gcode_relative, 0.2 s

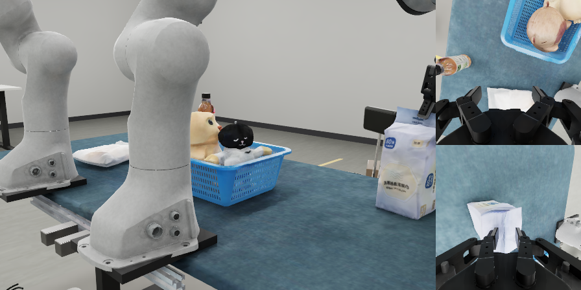R 490 -538 225, -39 19 -90, -90 11 41, 30. L 364 171 308, 0 3 -100, -94 -34 -1, 84. Camera -433 -838 342, 69 70 -21, 71 -70 0

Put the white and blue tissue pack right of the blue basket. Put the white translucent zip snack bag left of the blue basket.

T1 G91 G1 X0.0 Y0.2 Z0.3 A0.2 B0.2 C-0.1 S38.4
T2 G91 G1 X-0.4 Y0.9 Z-0.3 A0.0 B0.2 C0.1 S84.4
